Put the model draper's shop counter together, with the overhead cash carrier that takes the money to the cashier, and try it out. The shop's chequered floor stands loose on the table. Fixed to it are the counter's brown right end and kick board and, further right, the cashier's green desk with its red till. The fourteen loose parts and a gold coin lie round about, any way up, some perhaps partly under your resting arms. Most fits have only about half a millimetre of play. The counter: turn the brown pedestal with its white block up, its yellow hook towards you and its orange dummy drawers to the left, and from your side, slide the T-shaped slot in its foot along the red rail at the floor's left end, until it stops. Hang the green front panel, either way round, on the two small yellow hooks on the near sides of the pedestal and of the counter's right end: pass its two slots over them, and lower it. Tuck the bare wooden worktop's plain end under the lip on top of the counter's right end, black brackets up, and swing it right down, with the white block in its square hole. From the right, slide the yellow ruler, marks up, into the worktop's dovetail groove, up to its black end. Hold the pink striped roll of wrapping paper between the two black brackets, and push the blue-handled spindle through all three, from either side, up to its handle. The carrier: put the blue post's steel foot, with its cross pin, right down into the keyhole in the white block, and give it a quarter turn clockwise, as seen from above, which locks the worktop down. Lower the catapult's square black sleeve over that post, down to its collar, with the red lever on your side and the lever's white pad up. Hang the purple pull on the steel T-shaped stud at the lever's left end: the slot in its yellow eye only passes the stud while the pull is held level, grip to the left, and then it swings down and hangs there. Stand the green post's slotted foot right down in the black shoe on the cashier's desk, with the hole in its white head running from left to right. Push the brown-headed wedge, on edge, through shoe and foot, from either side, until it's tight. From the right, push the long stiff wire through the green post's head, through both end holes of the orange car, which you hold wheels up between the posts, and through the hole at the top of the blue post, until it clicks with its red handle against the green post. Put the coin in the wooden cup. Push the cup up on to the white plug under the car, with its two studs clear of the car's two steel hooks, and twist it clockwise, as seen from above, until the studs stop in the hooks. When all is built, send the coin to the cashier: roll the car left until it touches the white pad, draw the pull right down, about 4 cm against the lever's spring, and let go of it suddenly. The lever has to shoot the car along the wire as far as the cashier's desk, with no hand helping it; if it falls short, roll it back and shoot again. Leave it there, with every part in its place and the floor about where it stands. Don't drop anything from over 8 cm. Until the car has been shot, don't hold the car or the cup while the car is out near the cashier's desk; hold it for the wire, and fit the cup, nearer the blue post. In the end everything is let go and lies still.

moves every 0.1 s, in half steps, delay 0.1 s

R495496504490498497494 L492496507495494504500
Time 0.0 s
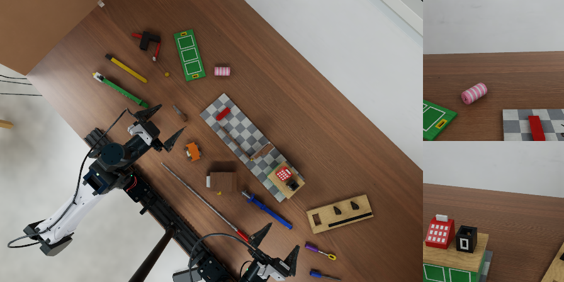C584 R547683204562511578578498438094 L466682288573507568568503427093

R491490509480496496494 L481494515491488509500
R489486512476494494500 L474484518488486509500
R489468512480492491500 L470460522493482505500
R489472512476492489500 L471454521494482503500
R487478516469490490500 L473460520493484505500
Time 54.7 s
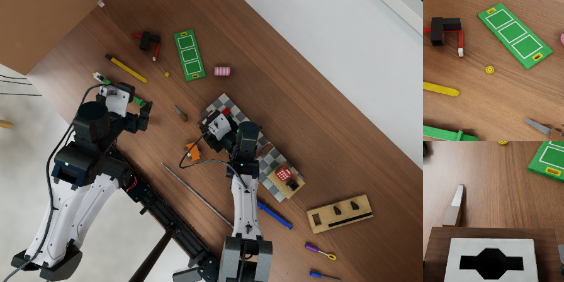C584 R494707290442552563574502567064 L441673301527559576594502465093

R504504497
R501502498
hold
hold
hold
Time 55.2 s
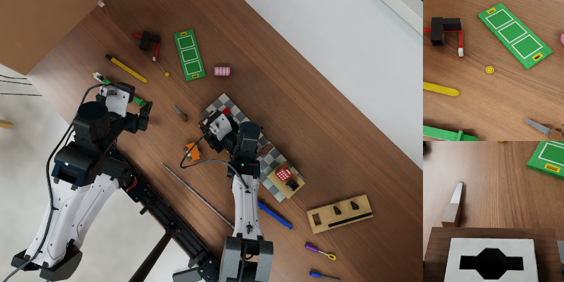C584 R495707289442552563575502567064 L441673301527559576594502465093

hold
R503502499
R505502503
R509502505
R510502507
R508500507
R503500504
hold
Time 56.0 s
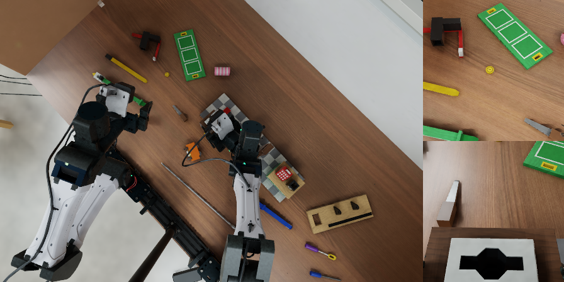C584 R496708290442552563575503566064 L441673301527559576594502465093

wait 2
R503500504
R504500505501500498490
R508498507
R511498508
R514498512
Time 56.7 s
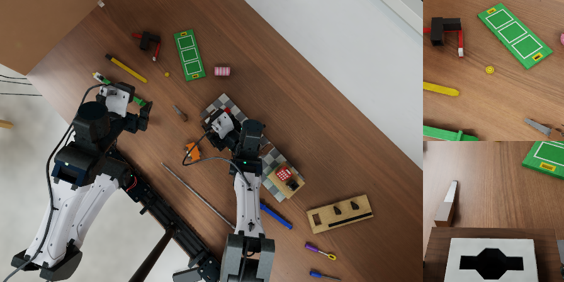C584 R496708291442553563574502567064 L441673301527559576594502465093

R514498512
R514498512
R510498507
R507498504
hold
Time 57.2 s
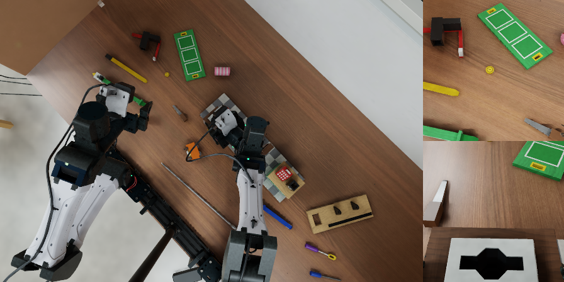C584 R499708293443553563575502567064 L441673301527559576594502465093

hold
hold
R502500501500500500516 L484506500500492500500
R500500500500500500516 L467512503500484500500
R500500500500500500514 L457514504500480500500
R500508496 L458514502500480500500
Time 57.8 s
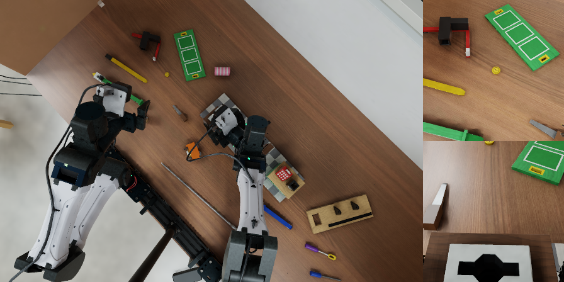C584 R499706294442552563574502567078 L437673301522558578596502471093

R512492470 L461506501502482501500
R524476447 L461502501503482499500
R534470441490510497500 L459500501503482499500
R536458451488518496500 L461500501503482499500
R507458463488522493500 L478502499502490501500
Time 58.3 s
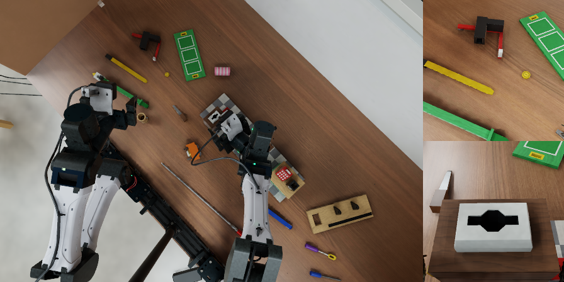C584 R503705288443554562576505565078 L429672302511556582599502485093

R481472464481524492500 L492506498
R485490465473536492500 L499506497
R486498463465546493500 L499508497
R496490473463562493500 L499508497
R506480485465576493500 L499508497
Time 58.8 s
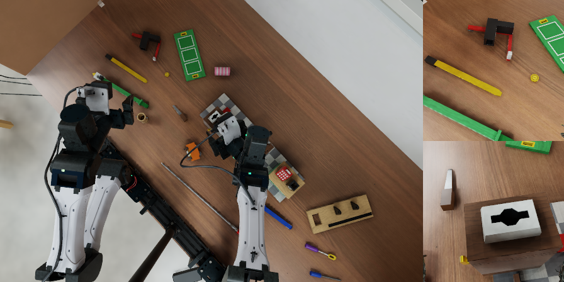C584 R502699282457566562587511548078 L427672302509556583599502488093

R505512487461586493500 L498506499
R506542489457592491500
R505548491465596490500
R506546497474596486500
R506554494479596484500
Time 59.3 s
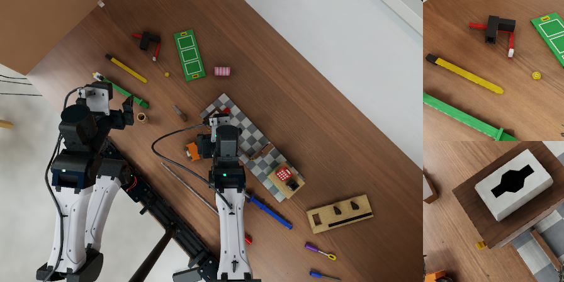C584 R497703279484582555599515506078 L427673302508556582599502488093

R507556495485596481500
R502552496498596478500
R496546498506594476500
R495538497512580474500
R494530499517568477500
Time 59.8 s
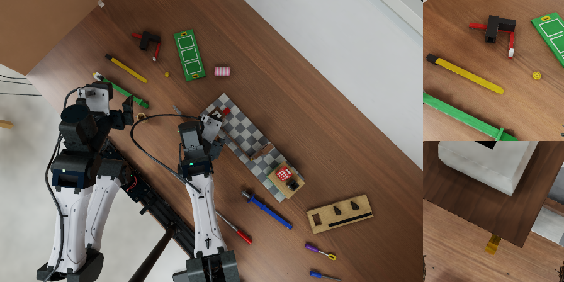C584 R492714279518587545590504457078 L427673302508556582599502488093

R500520500519554478500
R500514500519546478500
R500510500519538478500
R499510497518534480500
R502508496518530480500
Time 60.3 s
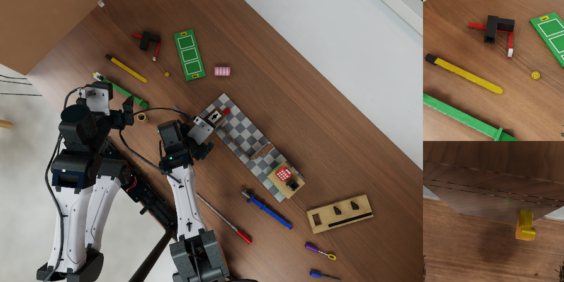C584 R488720280538581544575501434078 L427673302509556582599502488093

R505506498520530479500
R509502505515524481500
R510498510511516483500
R512496507508510486500
R510496499507508488500
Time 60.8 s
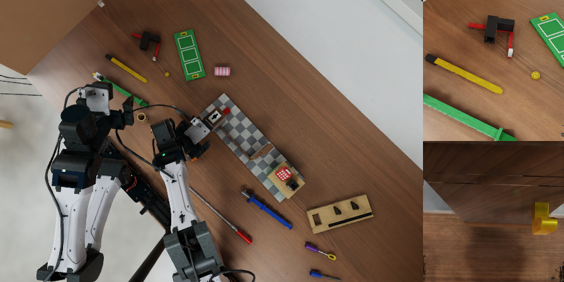C584 R487721283545577545568503427078 L427673302509556582599502488093

R510498494505506487500
R510500494505506487500
R510500494503506486500
R510502494502506488500
R508502493503506490500
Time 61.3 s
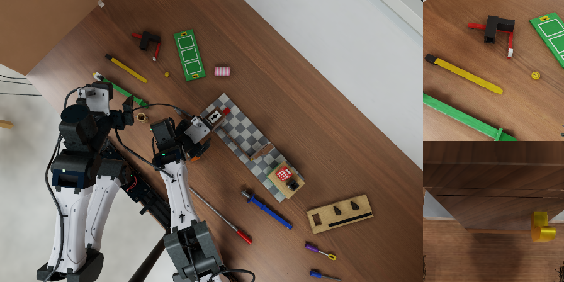C584 R488721283547576545567503426078 L427673302509556582599502488093

R503500495502504492500
R500498496501502494500
R500502496
R502502496
R502502496
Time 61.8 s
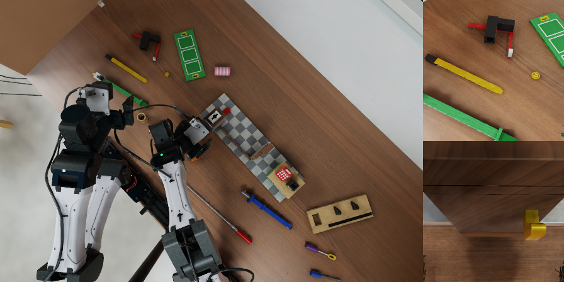C584 R488720282551573546566501425078 L427673302509556582599502488093

R501504498
hold
hold
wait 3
R506500501500500500460
R511500501498500499460
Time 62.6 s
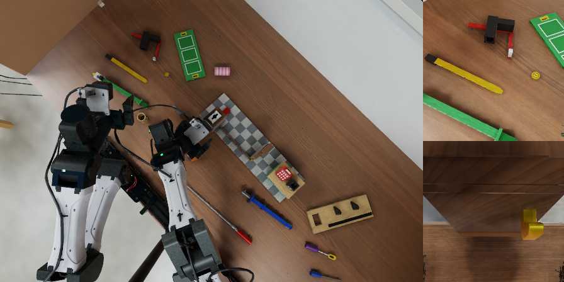C584 R488721282552573545566501425068 L427673302509556582599502488093

R517500502498500499460
R522500505498502499460
R525500504496500498472
R527500505
R524500506
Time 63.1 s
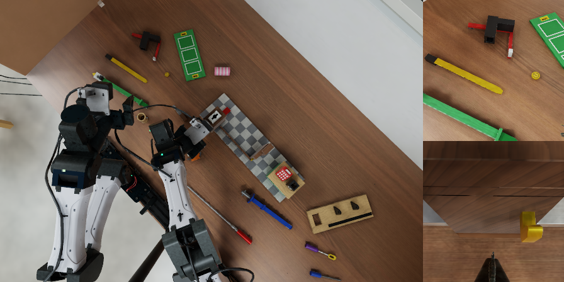C584 R490721282552573545566500425000 L427673302509556582599502488093

R517502507
R507506508497498505500
R508506511499498506500
R510504515499498506500
R514500517
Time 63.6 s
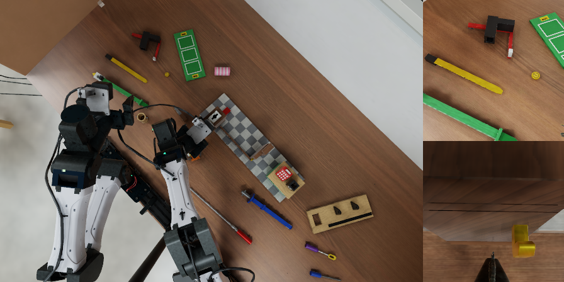C584 R491721282552573544566499425000 L427673302509556582599502488093

R515498519
R515496522
R516494525
R513494523
R514494524
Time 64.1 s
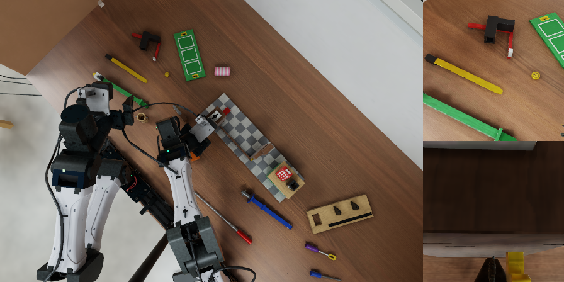C584 R493722284552574543566498425000 L427673302509556582599502488093

R516494525
R515494522
R517492523
R519492524
R517492523
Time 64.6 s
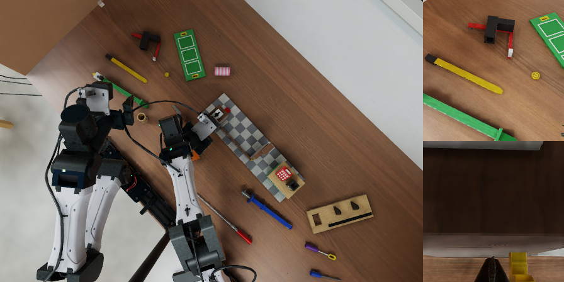C584 R494722285551574543566498425000 L427673302509556582599502488093

R519494524
R518494526
R517494523
R519492524
R519492524
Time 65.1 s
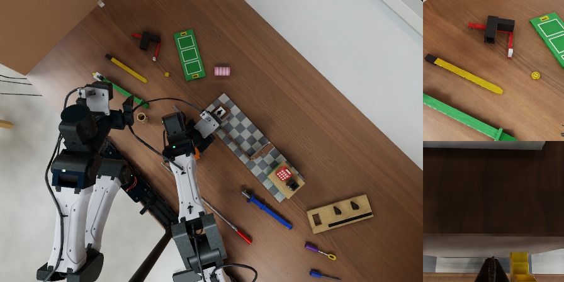C584 R496722287551574543566498425000 L427673302509556582599502488093

R517492523
R519494524
R518494526505498503500
R515492526507498504500
R511490526506500506500
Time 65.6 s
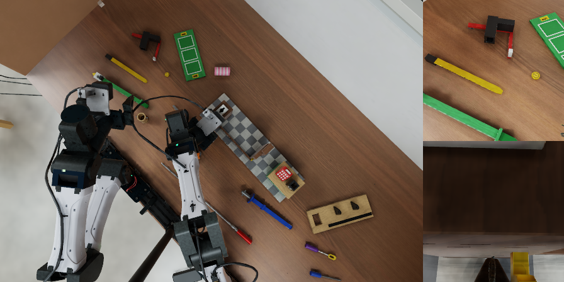C584 R498722289551574544566499425000 L427673302509556582599502488093

R509488521506500501500
R509484516507502499500
R509486512505502498500
R511486513505502498500
R511486513505502498500
R511486513505502498500
R511486513505502498500
R511486513505502498500
R509488512
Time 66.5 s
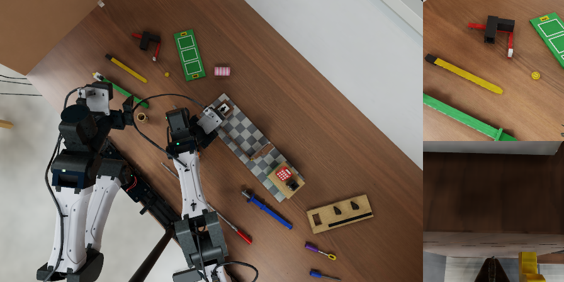C584 R498722291551574545566500425000 L427673302509556582599502488093

R510492507
R509496505
R507496504
R505496503
R505496503
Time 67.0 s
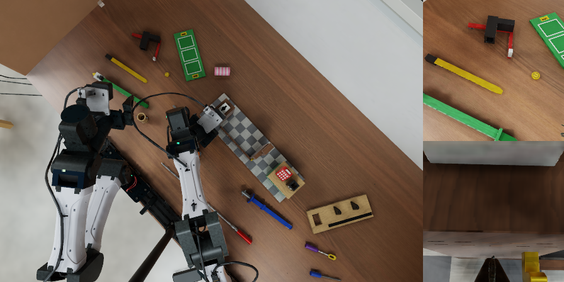C584 R499721291551573546566500425000 L427673302509556582599502488093

R505498503
R505498503
R505498503
R505498503
R505498503
R469484474503500504500 L522476519486496488500
R434468446503500506500 L544452537471494473500
R460468419496506516500 L570442572454488468500
R490462401491508525500 L585444596445482468500
R530440402488506530500 L596474609441480475500
R555430402484500530500 L600496613444476481500
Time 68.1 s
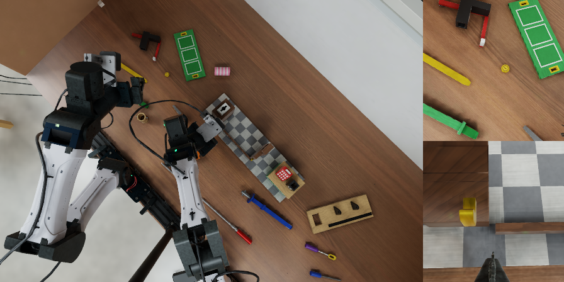C584 R499718282551576541563500422000 L438668314515577562599486493093

R578424406485498528500 L603524603449476489500
R579422408488494526500 L606536598454476493500
R570426408490488522500 L605562584457476500500
R565428408491484520500 L605578575461478501500
R559432407493480517500 L601596557463478505500
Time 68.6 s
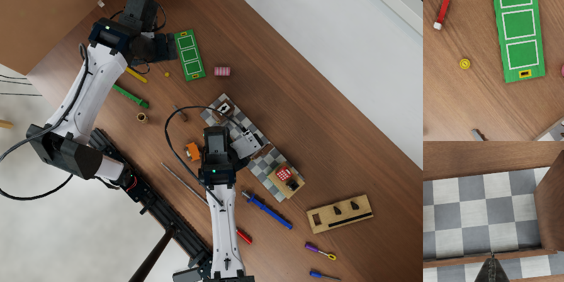C584 R525699265544583535556505417000 L461681337511596525598486514093

R557434408496480516500 L597604548466478509500
R550438402498478512500 L587618533469482511500
R546440398499476511500 L580628525471484512500
R541444390501474507500 L550606513479490509500
R535446389503474504500 L526584507486494509500
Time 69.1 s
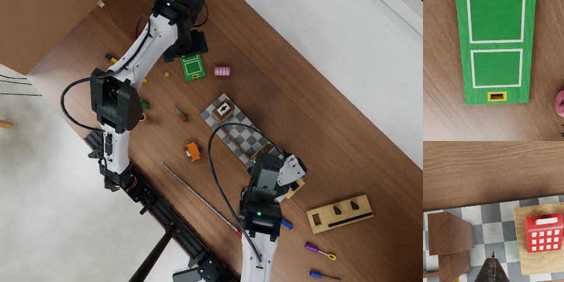C584 R545684250543582538556509418000 L475704344502600504597497525093

R526452384503474499500 L512540504495498504500
R519460381504474497500 L512514507
R510470376504476493500 L513504505
R502476374503476490500 L512504504
R489488373502480488500 L512504504
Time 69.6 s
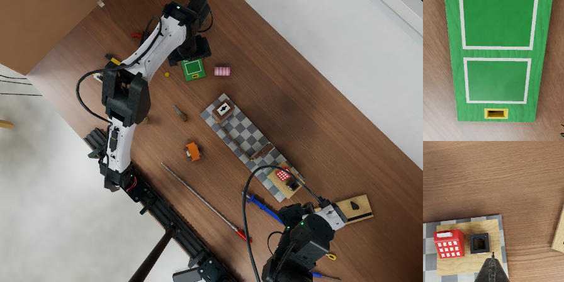C584 R562668221552574544557508418000 L476711344500600500596500527093

R484498373501482485500 L512504504
R471526373499490486500 L511506501
R464546374499496486500 L508506498
R465556401499502493500 L505504498
R474554429499504497500
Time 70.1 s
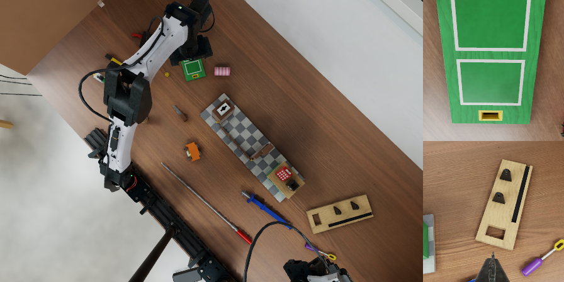C584 R565666192567564538549500413000 L477712345500600500596500526093

R477546476500496504500
R475540505501488510500
R471534521503484511500
R472532522504484509500
R472532522504484509500
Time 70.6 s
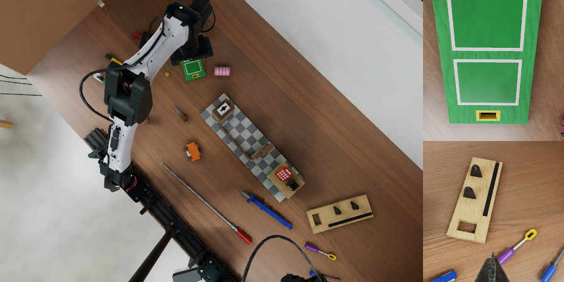C584 R565668183572561532543497410000 L477712345500600500597500526093

R472532522503484511500
R476524519504486509500
R483514514503490506500
R486510509502492505500
R492506507
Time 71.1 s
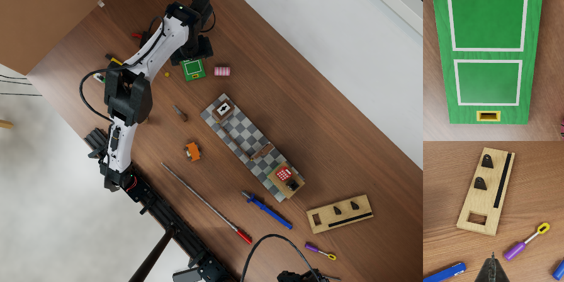C584 R563672185568563537547501412000 L477712345500600500597500526093

R496502503
hold
hold
hold
hold
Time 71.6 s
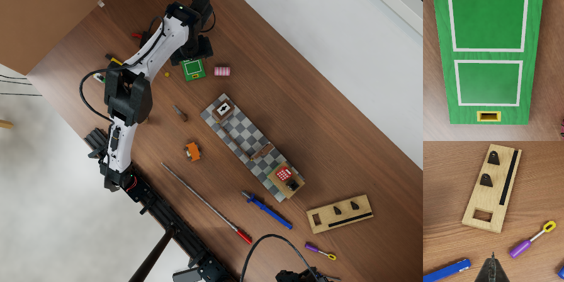C584 R562673186566564538549501413000 L477712345500600500597500526093

L490526497499498502500
L485546494498498504500
L475560487494498506500
L474550481492496507500
L481546485493498505500
L485544490495498504500
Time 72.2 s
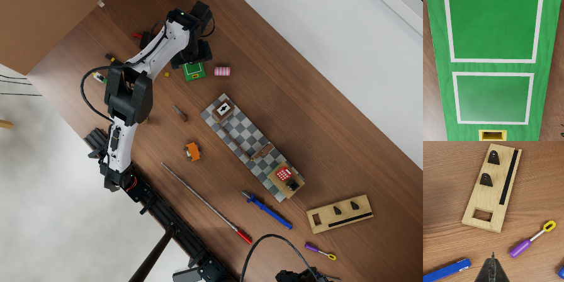C584 R562673186566564538549501413000 L476719344498600500596501526093

L485544490495498504500
L484540487494498503500
L486532488494498503500
L490526493497498501500
L497522496
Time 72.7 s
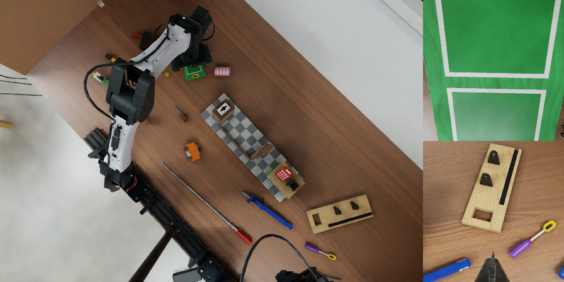C584 R562673186566564538549501413000 L476723344498600500596502526093

L501520498498500499500
L503518499499500497500
L500512500
L497508496
L495508493
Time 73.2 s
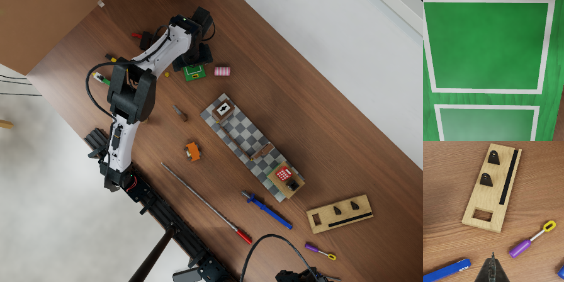C584 R562673186566564538549501413000 L477725346499600501596501526093

L495508493
L495508493
L496506491
L499504493
hold
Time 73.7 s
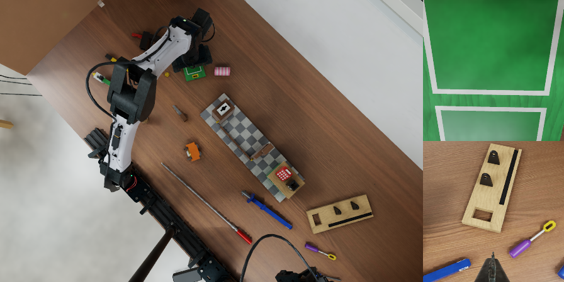C584 R562673186566564538549501413000 L476726345498600501596501526093

hold
hold
L501498498498500499460
L499498497498500499460
L499500497500500500460
L499500497500500500460
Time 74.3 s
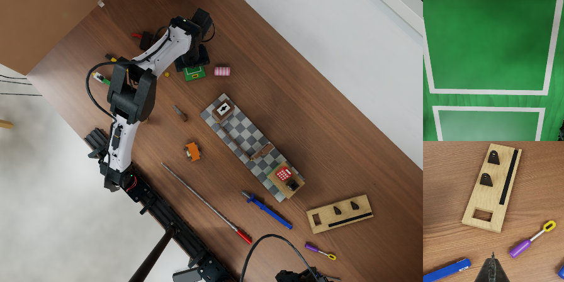C584 R562673186566564538549501413000 L477726345499600501596501526074

L499498497500500500460
hold
hold
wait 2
R486482531496478503528 L502440508506504497490
R473466563492456507528 L508380518514508494490
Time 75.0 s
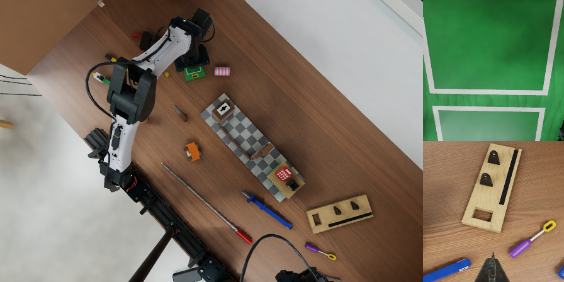C584 R561673186565566538550501413010 L476726344498600500596501526074

R461450593490432510517 L534354509524522490490
R454454607487420516500 L565340510537536481490
R446460609487414520500 L578338485544560481490
R440458611490412519500 L580348461548580487490
R434456610495410518500 L566374445547590498490
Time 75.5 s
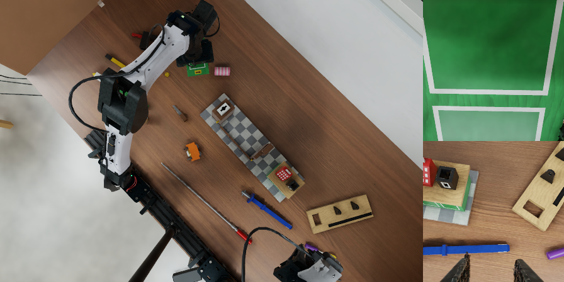C584 R554667201536579551580503440027 L483706341506599511600493507074

R428454609498410520500 L551394439546592504490
R423456609504410522500 L540414438544592510490
R421460609507412524500 L537424436545592513490
R415472611510416528500 L535430435547592514490
R411482614511422531500 L533434434550592513490
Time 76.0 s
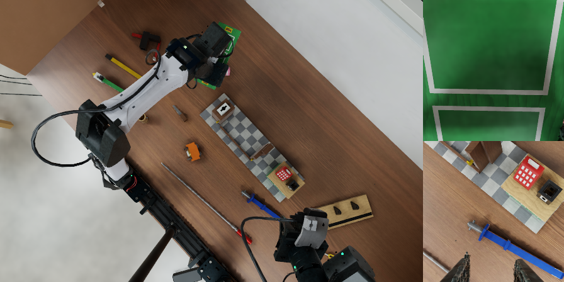C584 R541660223486585551598520495027 L495690324519594529583500444074

R429502594509442525500 L529440434551590514490
R449518570508460515500 L526446435552590517490
R467510539507478508500 L526450435552588517490
R482498525509488505500 L526456435555586516490
R489494517509494505500 L525460432558584515490
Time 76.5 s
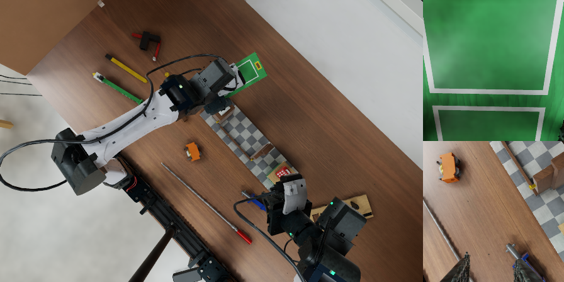C584 R532663234466582545594529518027 L501685310532587539544523413074

R491494516507494504500 L524462431558584515490
R491496513504494505500 L524464431560582514490
R491496513504494505500 L525466432562580511490
R492496511504496505500 L527468428563578509490
R493498508 L526468427566576508490
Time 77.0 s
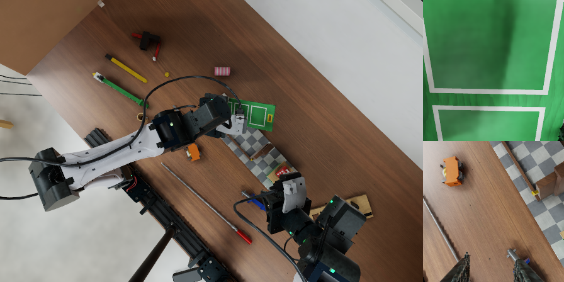C584 R532663236464581546593530520027 L507683293551575543492554416074

R497496505 L527468424568574505490
L529468420570574501490
L532464415569570494490
L533462409569568490490
L535456396568566480490
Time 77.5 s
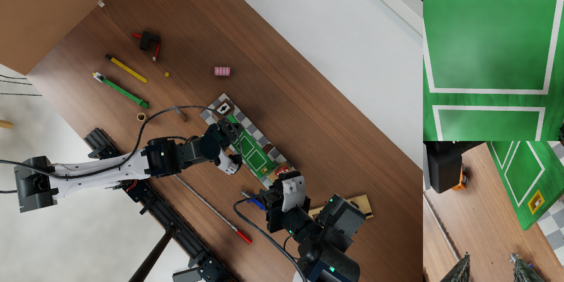C584 R531663237462580547593531522027 L513681274574555538461582457074

L537452386564566473490
L531470410546546477490
L525488436530530482490
L517494468516514491490
L512498486508506498490
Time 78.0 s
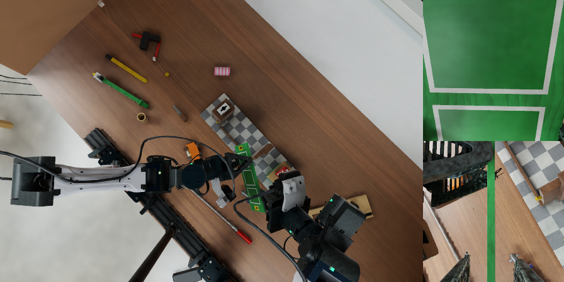C584 R531663237462580547593531522027 L519677255592531523468595498074

L510490494
L510484494
L510484494
L510484494
L508486498
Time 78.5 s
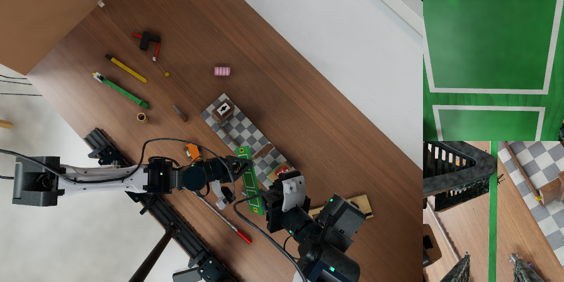C584 R531663237462580547593531522027 L519678254592531523468595500074

L507484499
L507484499
L507484499
L506484501
L504484500
L504488502
L502494501
